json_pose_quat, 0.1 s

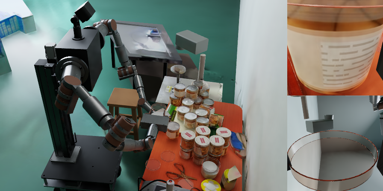R 436 -200 281, 9 99 -7, -100 9 2, 70. L 505 -87 74, 69 -70 -18, -71 -70 0, 70. Camera 493 -1562 1330, -8 82 -56, 99 10 0
{"right": {"position": [0.436, -0.200, 0.281], "rotation": [0.499, -0.489, 0.543, 0.465], "gripper": 0.070}, "left": {"position": [0.505, -0.087, 0.074], "rotation": [0.246, 0.708, -0.298, 0.591], "gripper": 0.070}}

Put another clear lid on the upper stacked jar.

{"right": {"rotation": [0.500, -0.489, 0.543, 0.465], "gripper": 0.068}, "left": {"position": [0.503, -0.110, 0.065], "rotation": [0.248, 0.708, -0.297, 0.591], "gripper": 0.058}}
